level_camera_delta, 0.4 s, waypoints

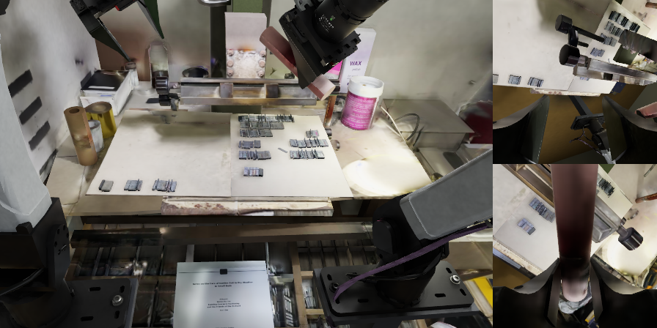R 117 230 543, -33 74 58, 72 -20 67, 32. L -169 205 588, 29 88 38, 79 -44 43, 63. Camera 544, 3 61 79, 100 -5 0

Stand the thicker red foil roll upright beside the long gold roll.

R460498484519493503468 L542469470488497483499
